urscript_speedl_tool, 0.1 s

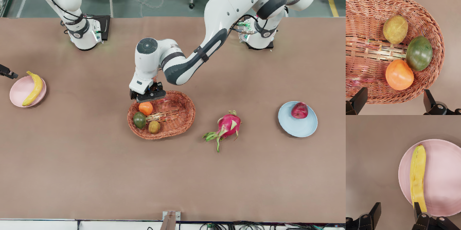R -815 896 541, 56 82 -10, -78 57 26, 54. L -143 909 415, -14 98 -10, -93 -17 -32, 85. Camera 1050, -1 94 34, 100 2 0

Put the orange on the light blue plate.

speedl(in_tool([0.000, 0.000, 0.000, 0.00, 0.00, 0.00]), a=5) # right
rq_move(95) # right
speedl(in_tool([0.004, 0.004, 0.081, 0.00, 0.00, 0.00]), a=5) # left
rq_move(0) # left
